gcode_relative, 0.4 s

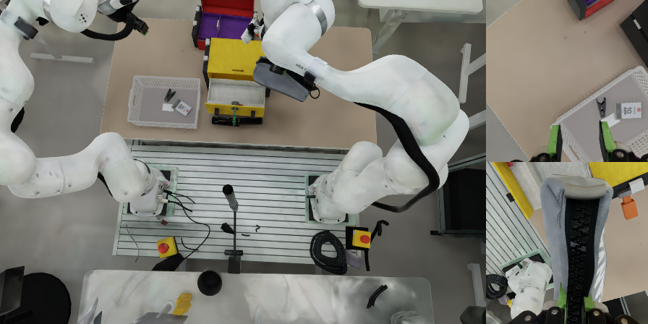R 320 -139 342, -7 -15 -99, 90 -44 0, 12. L 458 351 334, 21 -14 -97, -52 -85 1, 36. Camera -173 -29 1164, 22 1 -98, 4 -100 0

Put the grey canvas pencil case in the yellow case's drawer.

T1 G91 G1 X2.8 Y44.4 Z-4.8 A0.3 B0.1 C6.2 S0.0
T2 G91 G1 X0.0 Y0.0 Z0.0 A0.0 B0.0 C0.0 S36.1
